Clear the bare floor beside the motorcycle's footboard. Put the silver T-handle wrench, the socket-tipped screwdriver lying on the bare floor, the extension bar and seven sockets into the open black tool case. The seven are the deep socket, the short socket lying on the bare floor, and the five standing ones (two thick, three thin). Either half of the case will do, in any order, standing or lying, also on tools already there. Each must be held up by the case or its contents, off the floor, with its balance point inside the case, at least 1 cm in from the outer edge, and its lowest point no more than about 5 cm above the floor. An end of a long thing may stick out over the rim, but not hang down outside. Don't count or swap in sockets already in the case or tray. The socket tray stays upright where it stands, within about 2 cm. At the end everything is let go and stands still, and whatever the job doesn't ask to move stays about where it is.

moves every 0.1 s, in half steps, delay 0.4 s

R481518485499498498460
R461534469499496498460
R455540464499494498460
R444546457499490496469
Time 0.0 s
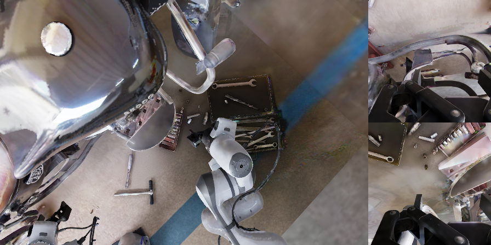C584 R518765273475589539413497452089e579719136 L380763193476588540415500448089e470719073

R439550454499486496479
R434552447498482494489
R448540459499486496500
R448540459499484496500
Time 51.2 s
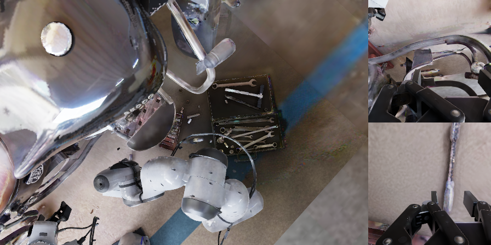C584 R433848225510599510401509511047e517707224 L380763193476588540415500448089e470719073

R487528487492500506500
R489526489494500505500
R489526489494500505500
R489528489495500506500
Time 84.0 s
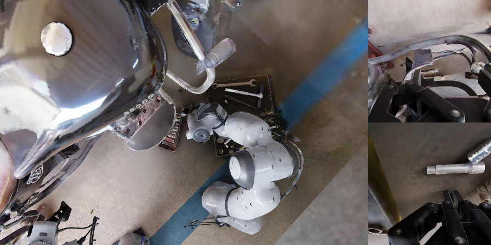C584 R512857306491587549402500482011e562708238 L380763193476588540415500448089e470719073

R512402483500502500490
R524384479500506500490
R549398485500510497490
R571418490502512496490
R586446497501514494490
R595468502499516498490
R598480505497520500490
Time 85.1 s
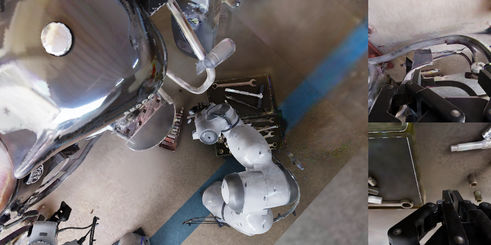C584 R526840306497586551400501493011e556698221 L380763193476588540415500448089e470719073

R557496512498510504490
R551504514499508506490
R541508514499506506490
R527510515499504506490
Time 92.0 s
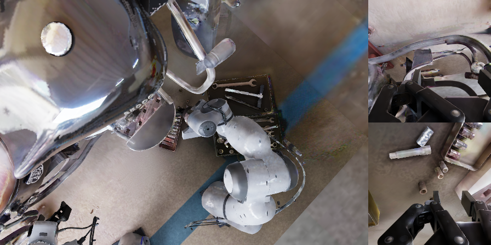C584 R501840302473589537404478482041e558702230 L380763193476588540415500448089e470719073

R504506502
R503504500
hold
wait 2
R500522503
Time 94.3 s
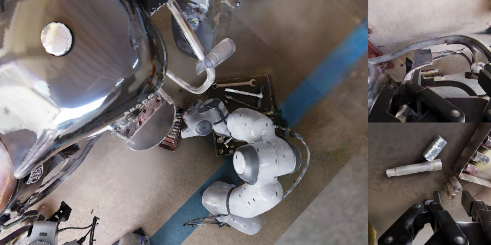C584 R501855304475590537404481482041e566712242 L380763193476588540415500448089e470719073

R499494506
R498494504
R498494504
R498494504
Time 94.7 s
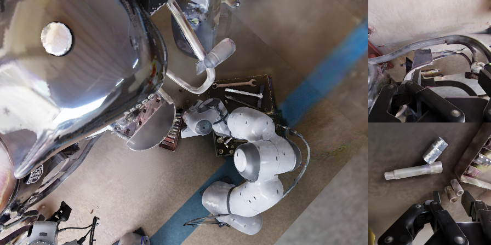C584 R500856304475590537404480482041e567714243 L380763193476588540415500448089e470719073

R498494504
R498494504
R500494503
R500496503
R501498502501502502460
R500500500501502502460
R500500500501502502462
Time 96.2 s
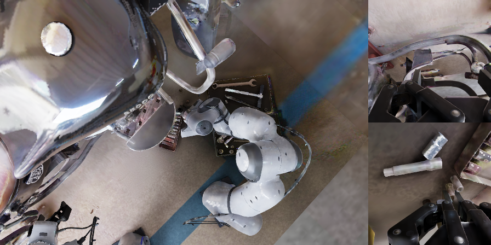C584 R500856305474589538404479482012e568714243 L380763193476588540415500448089e470719073

hold
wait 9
R500464500
R502430499
R514406502502498496490
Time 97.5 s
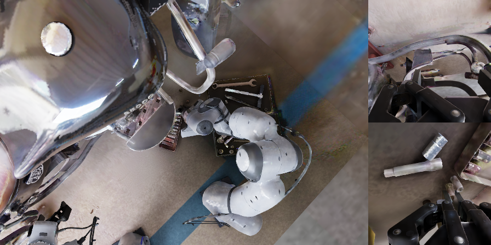C584 R500856305473589538404479483012e569714243 L380763193476588540415500448089e470719073

R528390504507496489490
R558404496511490484490
R579420487514486479490
R594446481513486477490
R598468477508486478490
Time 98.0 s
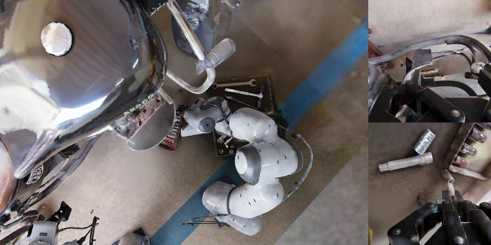C584 R499849305469589535405474484012e566711240 L380763193476588540415500448089e470719073

R602484474507484479490
R602490474507482479490
R594492478508482481490
R597492478508482481490
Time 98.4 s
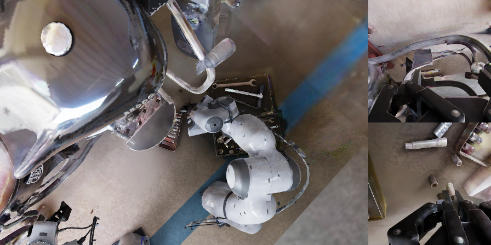C584 R509839305472589537405480477012e560703230 L380763193476588540415500448089e470719073

R601492477508482481490
R572492479505484484490
R568492480505484484490
R567492481505484484490
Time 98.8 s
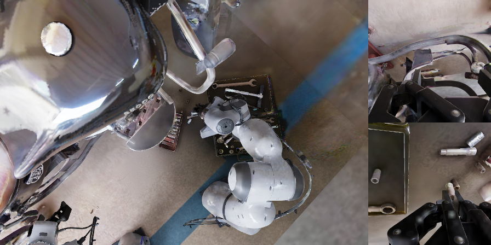C584 R522839304476590537405487471012e562701226 L380763193476588540415500448089e470719073

R550490486506486485490
R556500487505488486490
R553508487506490488490
R549514485504490489490
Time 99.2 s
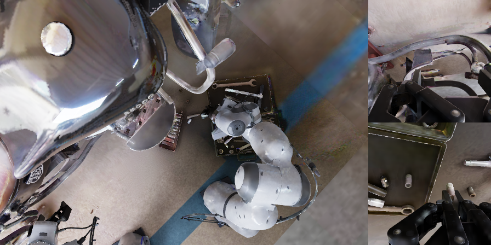C584 R534839302478590537407491464012e566701224 L380763193476588540415500448089e470719073

R542518485504492489490
R531530488503494490490
R516532495503494490490
R508532497501496492490
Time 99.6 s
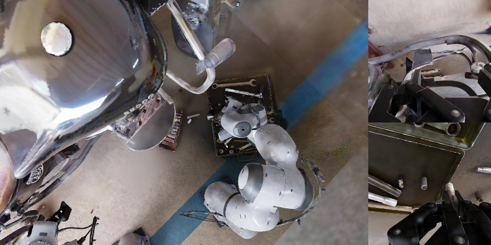C584 R541839301479590538408495460012e569701223 L380763193476588540415500448089e470719073

R504532499501496492490
R506530501501496492490
R507528502503496490490
R508524504504496492490
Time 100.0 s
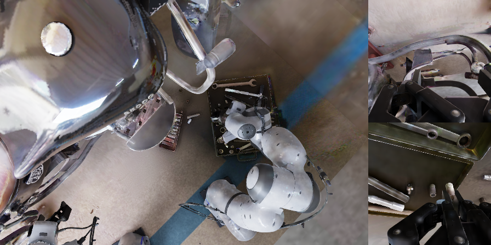C584 R545842300479590538409496459012e574702221 L380763193476588540415500448089e470719073

R508516504504496492490
R508512504502498493490
R509508505504498492490
R509504505504496492490
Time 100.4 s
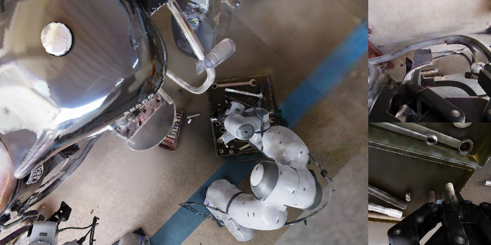C584 R545845299479591537409496459012e578704223 L380763193476588540415500448089e470719073

R511504507504496492490
R509504505504496492490
R508504507504496492519
R508504507504498492519
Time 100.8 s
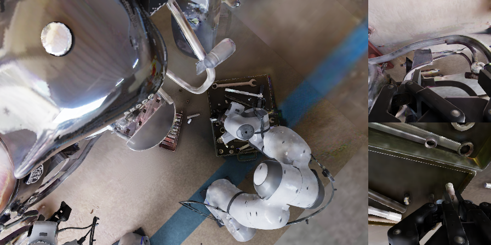C584 R545847299479591537409496459012e580705223 L380763193476588540415500448089e470719073

R508504507504498492519
R509504505504498492510
R509504505503498490500
R509504505503496490500
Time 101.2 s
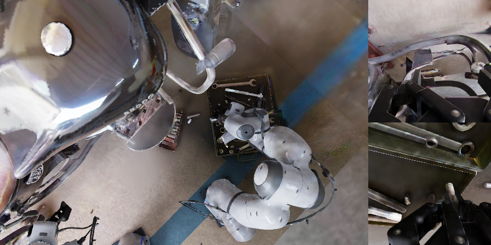C584 R545847299479591537409496459016e580705223 L380763193476588540415500448089e470719073

R509504505503496490500
R509504505503498490500
R509504505503498490500
R509504505503498490500
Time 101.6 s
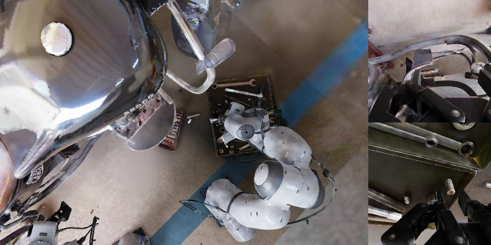C584 R545846299479590537409496459031e580705223 L380763193476588540415500448089e470719073

R509504505503498490500
R509504505503498490500
R506504505502498493500
R502502503502498493500
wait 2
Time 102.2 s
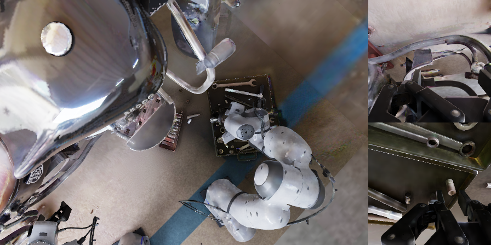C584 R545847299480591537409497458031e580705223 L380763193476588540415500448089e470719073

hold
hold
hold
R499500496
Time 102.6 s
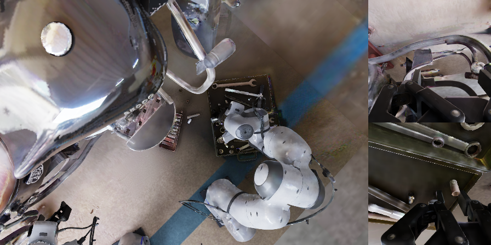C584 R546847300481591538409499458031e580705223 L380763193476588540415500448089e470719073

R501500494
R502500496
R503498498
R503498498
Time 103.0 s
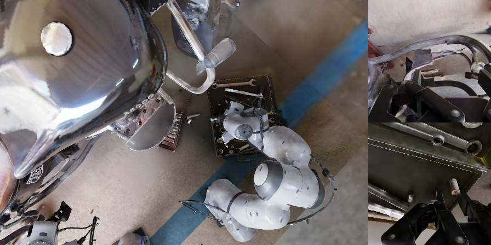C584 R546847300482591538410500457031e580705223 L380763193476588540415500448089e470719073

R503498498
R503498498
R503498498
R503498498
R503498498
R503498498
R503498498
R503498498
R503498498
R503498498
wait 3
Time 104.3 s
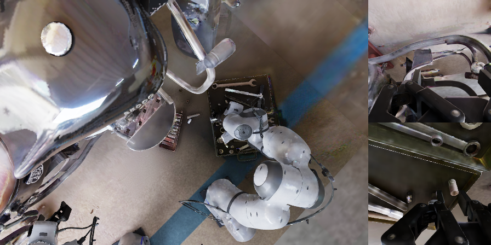C584 R546847300482591538410500457031e580705223 L380763193476588540415500448089e470719073

hold
R496472495
R491446492
R464436490499506506510
R438434492501512507510
R419450494501516512508
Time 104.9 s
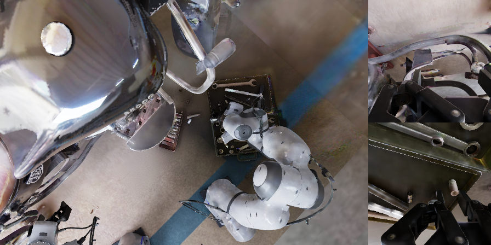C584 R546847300483591538410501457031e579704223 L380763193476588540415500448089e470719073

R412468495501520514500
R412486495500526520500
R416498499500530523500
R418500505500528526500
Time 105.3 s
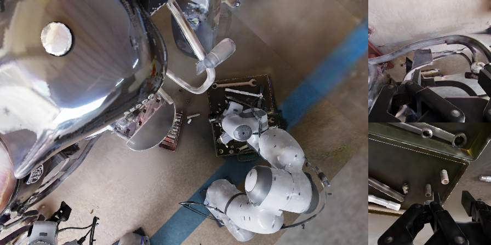C584 R541840299481590539409498459041e572701220 L380763193476588540415500448089e470719073

R406502512500528530500
R399500517502528532500
R395500518503528533500
R415494518502520529500
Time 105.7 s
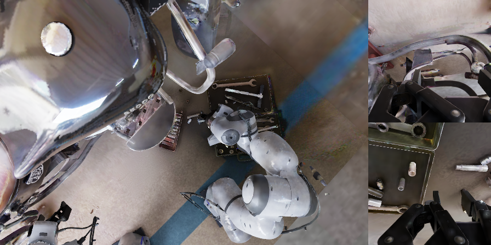C584 R529838296481589541405494469041e571699217 L380763193476588540415500448089e470719073

R425494518502516526500
R435494520503514523500
R436494519503512520500
R436494519502510519500
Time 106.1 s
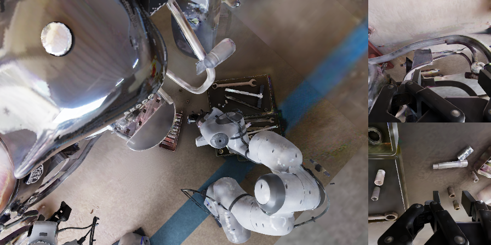C584 R518840296479588544403487481041e580703219 L380763193476588540415500448089e470719073

R441494518501508517500
R448492518501508514500
R452492520500508513500
R455492520501506512500
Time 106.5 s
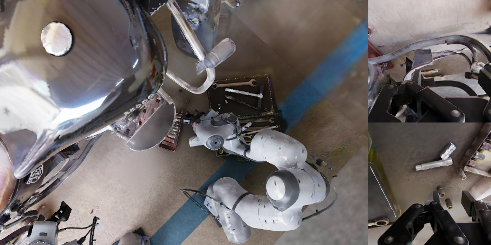C584 R511841296476586546403480486041e589709222 L380763193476588540415500448089e470719073

R455492520501506512500
R458492520501506512500
R464490523503506510500
R470488523503504510500
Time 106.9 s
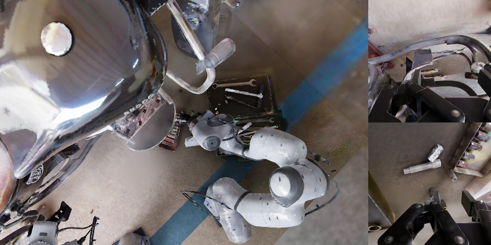C584 R507842296475585546403477489041e591712224 L380763193476588540415500448089e470719073

R474488522503504510500
R477488523502504509500
R477488523502504509500
R477488523502504509500
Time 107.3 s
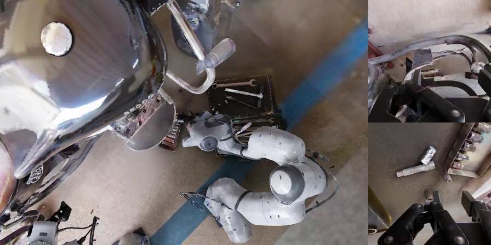C584 R504842295474585546403476490041e592713226 L380763193476588540415500448089e470719073

R477488523502504509500
R477488523502504509500
R477488523502504509500
R479488522502504509500
R480488520501502507500
R485492517
R491494512
